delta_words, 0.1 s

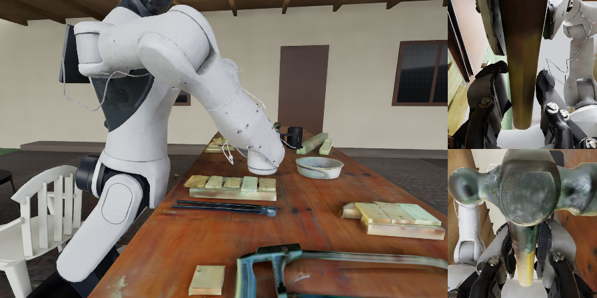R 125 141 848, 13 1 99, 0 100 -1, 29. L 60 142 851, -14 0 -99, 0 -100 0, 29. Camera 318, 0 21 98, 100 0 0

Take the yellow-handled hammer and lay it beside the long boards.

R right 1 up 1 near 1 tipaway 0 open 24 L down 1 tipaway 0 close 20
